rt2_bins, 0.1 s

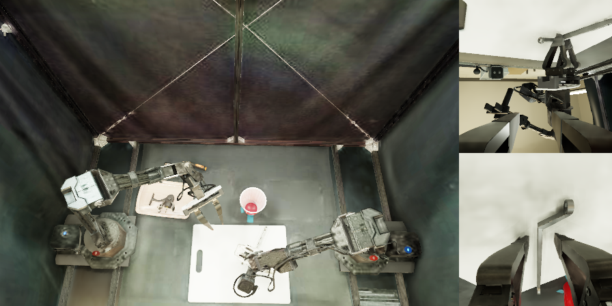R -45 -71 28, 21 5 -98, 39 91 13, 30. L 33 63 168, -72 -49 -50, 52 -85 10, 32. Camera -219 12 1239, 44 1 -90, 2 -100 0

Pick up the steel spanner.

0 128 128 128 128 128 128 127 128 128 128 128 128 128 119
